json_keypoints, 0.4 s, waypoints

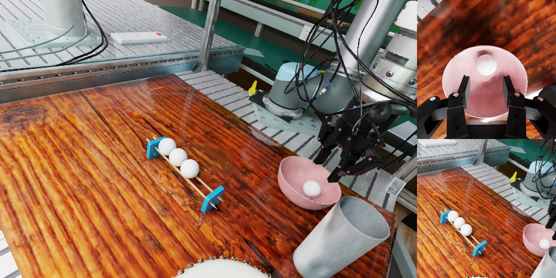R 296 239 86, 1 0 -100, 58 82 0, 45. Camera 753 242 364, -66 -45 -60, -67 71 21
{"arm": {"points": [295.3, 239.3, 206.2, 277.1, 212.7, 86.0, 314.8, 266.2, 86.3]}}

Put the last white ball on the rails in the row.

{"arm": {"points": [294.5, 240.4, 147.2, 276.0, 213.6, 27.2, 313.6, 267.2, 27.3]}}
